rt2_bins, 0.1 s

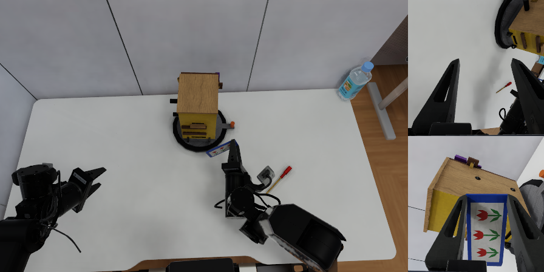R 372 -111 153, 100 -8 1, -1 -33 -94, 41. L 289 258 180, 60 -39 -70, 51 -48 71, 54. Camera 72 -12 879, 42 -1 -91, -5 -100 -1

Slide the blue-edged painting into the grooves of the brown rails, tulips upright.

0 131 125 124 139 128 117 255 128 128 128 128 128 128 112
